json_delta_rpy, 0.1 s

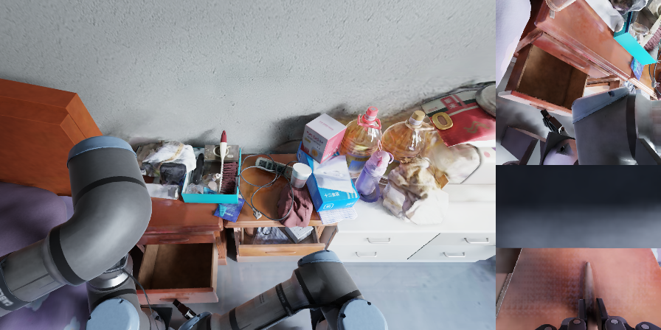R 148 283 93, 57 82 -1, -1 1 100, 13. L 81 508 640, 43 -49 -76, 25 -74 62, 88. Camera -98 -43 1299, 64 2 -77, 1 -100 -2

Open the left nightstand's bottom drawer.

{"right": {"position": {"x": -1.3, "y": 0.0, "z": 0.0}, "grip": 0.00}}
